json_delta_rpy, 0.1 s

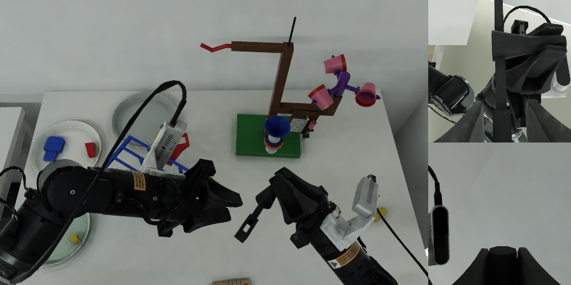R 228 -99 374, 67 63 39, 72 -43 -54, 16. L 183 -13 389, 7 -85 -51, 33 -47 82, 26. Camera -12 5 912, 50 0 -87, 0 -100 0

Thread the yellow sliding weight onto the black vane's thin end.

{"right": {"position": {"x": -0.9, "y": -7.7, "z": -2.5}, "rotation": {"roll": 0.3, "pitch": -0.2, "yaw": -0.3}, "grip": 0.01}, "left": {"position": {"x": 1.9, "y": 7.9, "z": -11.9}, "rotation": {"roll": 2.3, "pitch": 0.5, "yaw": 1.5}}}
